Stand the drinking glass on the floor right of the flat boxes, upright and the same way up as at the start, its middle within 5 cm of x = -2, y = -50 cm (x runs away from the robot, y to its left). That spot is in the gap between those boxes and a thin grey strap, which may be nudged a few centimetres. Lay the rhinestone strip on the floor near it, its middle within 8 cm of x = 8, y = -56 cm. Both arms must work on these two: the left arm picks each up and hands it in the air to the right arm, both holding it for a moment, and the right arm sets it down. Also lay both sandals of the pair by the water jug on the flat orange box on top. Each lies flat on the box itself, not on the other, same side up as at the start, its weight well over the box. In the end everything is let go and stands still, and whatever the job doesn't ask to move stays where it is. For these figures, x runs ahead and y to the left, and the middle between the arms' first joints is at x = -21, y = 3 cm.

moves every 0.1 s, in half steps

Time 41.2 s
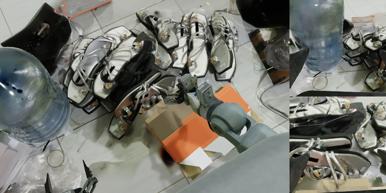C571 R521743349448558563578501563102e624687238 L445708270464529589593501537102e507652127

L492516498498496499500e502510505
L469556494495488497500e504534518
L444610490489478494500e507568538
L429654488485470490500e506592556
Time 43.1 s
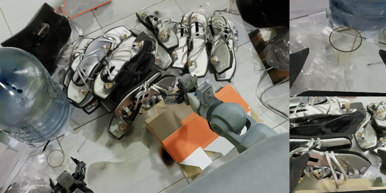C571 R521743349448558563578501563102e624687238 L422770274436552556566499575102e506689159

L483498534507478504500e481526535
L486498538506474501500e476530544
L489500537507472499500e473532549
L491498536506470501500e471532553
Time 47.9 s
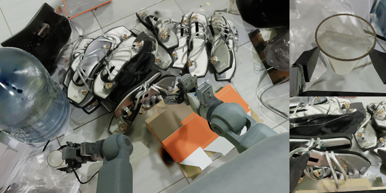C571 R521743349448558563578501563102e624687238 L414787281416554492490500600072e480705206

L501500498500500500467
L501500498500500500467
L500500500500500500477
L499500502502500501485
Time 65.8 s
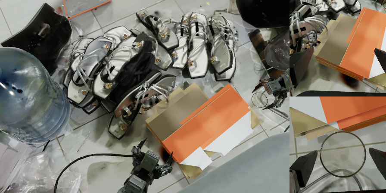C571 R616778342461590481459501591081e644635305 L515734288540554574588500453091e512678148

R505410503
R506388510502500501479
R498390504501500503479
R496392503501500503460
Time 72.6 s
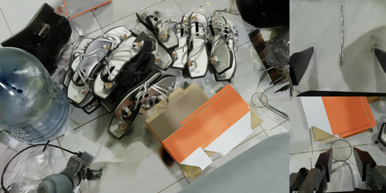C571 R618746343460590482459500591034e652612296 L449800279520591537588500453091e490703188

L495498504
L495498504
L496498503
hold
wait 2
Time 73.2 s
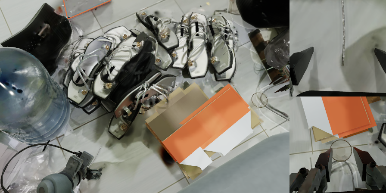C571 R618746343460590482459500591034e652612296 L449800280520590538588500453091e490703188

L499500502500500500460
L500500500500500500460
L500500500500500500460
L500500500500500500460
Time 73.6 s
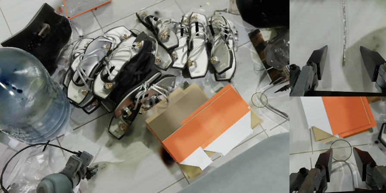C571 R618746343460590482459500591034e652612296 L449799280520590538588500453045e489703188

L501502498500500500460
L501502498500500500462
L501502498500500500477
L501500498500500500492
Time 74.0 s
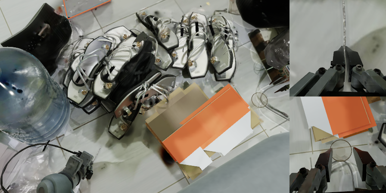C571 R618746343460590482459500591034e652612296 L449799280520590538588500453004e490703187

hold
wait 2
L508454486
L514406474
L504426489e492488452
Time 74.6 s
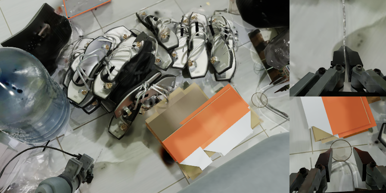C571 R618746343460590482459500591034e652612296 L451790276521590537588499453004e492702183

L495470504e480496475
hold
L505498503
L503498504
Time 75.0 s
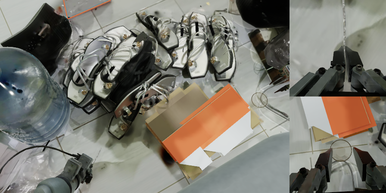C571 R618746343460590482459500591034e652612296 L450788276520590538588500453004e490701180

hold
hold
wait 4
L509490505501502498497e500498496
L534462512509504496497e512494482
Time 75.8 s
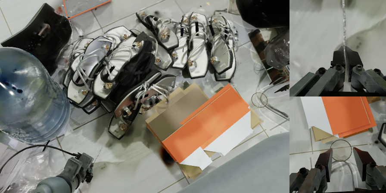C571 R618746343460590482459500591034e652612296 L452786277521590539588500452004e491701178

L569426520516504491497e529486464
L601394524523506487497e541478450
L618366526528508486497e547472444
L619354520528510483497e549468445
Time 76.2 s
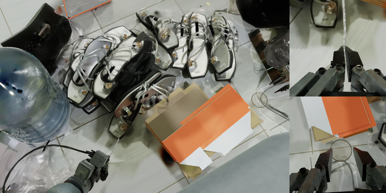C571 R618746343460590482459500591034e652612296 L473763282532579552586500448004e498696169

L609358514525508484497e543468451
L585378508523506487497e534470459
L556420501514504492497e524480472
L521468500e510492490
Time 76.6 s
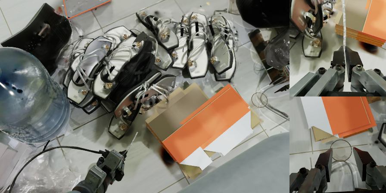C571 R618746343460590482459500591034e652612296 L487743284540569560584500445004e504692162

L506492501
hold
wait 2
R486504497497498501500e498506504
R444518490495494502500e495524513
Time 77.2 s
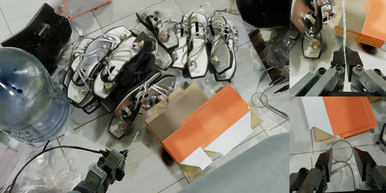C571 R616747343461590480458502591034e651614297 L488743284540569560584500445004e504691162

R383534484494490503500e486546526
R323540469489482508500e476566539
R281532455488474509500e463582550
R252514445491472509500e448588558
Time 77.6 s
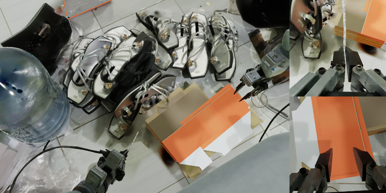C571 R581756336462587469447507585034e645628305 L488743284540569560584500445004e504691162

R239490432491468509500e434588562
R239464418495466509500e421586564
R252440411500466509500e412578561
R274422401502466508500e404568559
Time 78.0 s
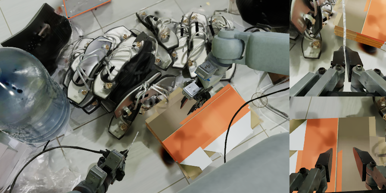C571 R531749319468585458429508570034e629645318 L488743284540569560584500445004e504691162

R302412403507470508500e400556552
R339408407507474508500e408542543
R379416417507478508500e420530534
R414434437505484507500e439518524
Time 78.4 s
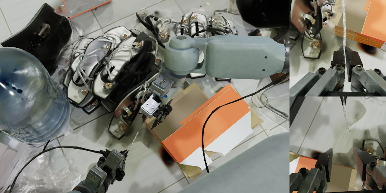C571 R501733302471586457419502558034e612653326 L488743284540569560584500445004e504691162

R453458461504490505500e463510514
R483482486e485504506
R495494497
hold
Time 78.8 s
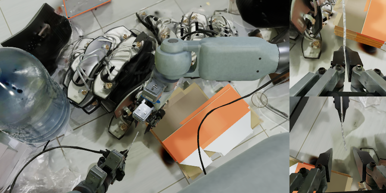C571 R497730298472586457417500555034e607655327 L488743284540569560584500445004e504691162

hold
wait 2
R490520492e489512499
R474562472e472534494
R476576461e466540491
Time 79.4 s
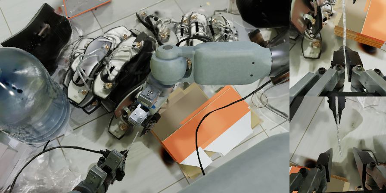C571 R493737295471586458417499555034e605658327 L488743284540569560584500445004e504691162

R492546473e483524493
R500514496
hold
hold
hold
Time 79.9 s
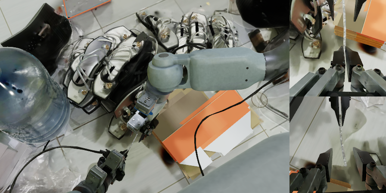C571 R492740293472586457417500555034e603660326 L488743284540569560584500445004e504691162

R500502500498500499466
R500500500500500500466
R500500500500500500478
hold
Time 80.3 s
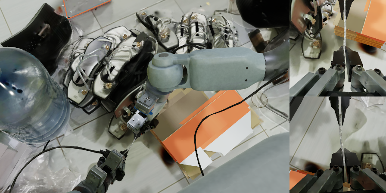C571 R492741294472586457417500555004e603660326 L488743284540569560584500445004e504691162

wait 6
L500500500500500500540
L500500500500500500540
L500500500500500500540
L500500500500500500540
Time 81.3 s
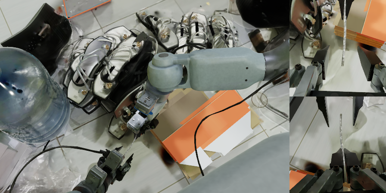C571 R492740294472586457417500555004e603660326 L488743284540569560584500445049e504691162

L500500500500500500540
L500500500500500500530
L500500500500500500515
L500500500500500500505
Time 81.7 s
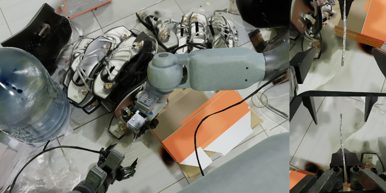C571 R492740294472586457417500555004e603660326 L488743284540569560584500445084e504691162

hold
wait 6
R504504500498502499497e506500497
R520516504492508498497e523498492
R546532512481518497497e545494484
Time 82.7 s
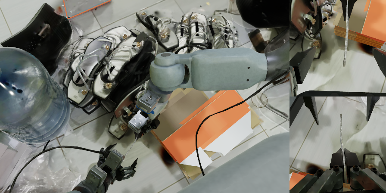C571 R494742293470583454419503558004e606660325 L488743284540569560584500445085e504691162

R569550524476528494497e565488477
R588562535473538492497e576482469
R607568545470548493497e587474461
R628572566473558492497e595462456
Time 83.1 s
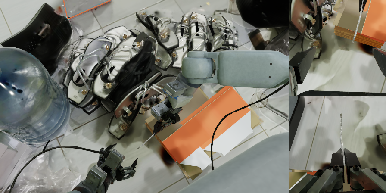C571 R511752301457574448440519577004e621655318 L488743284540569560584500445085e504691162

R646572587477566492497e593452451
R668568609484572491497e589440451
R695562630492576489497e583430450
R723550646501578485497e573422451
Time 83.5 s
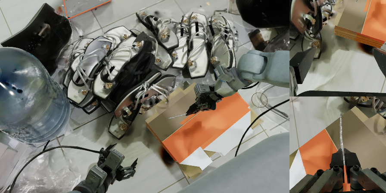C571 R545763325436571470488529595004e639642309 L488743284540569560584500445085e504691162

R744532655510576482497e561416456
R754508653517570482497e548416463
R757488643522562480497e536418467
R739468625525552480497e526426473
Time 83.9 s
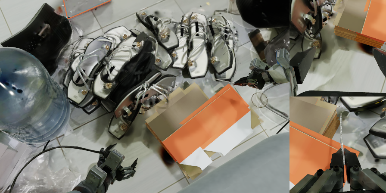C571 R594761357440579513538514591004e649626301 L488743284540569560584500445085e504691162

R707458600524542481497e519436478
R656458570518530485497e510452485
R594474536510516490497e505472491
R537490511505506496497e502490496
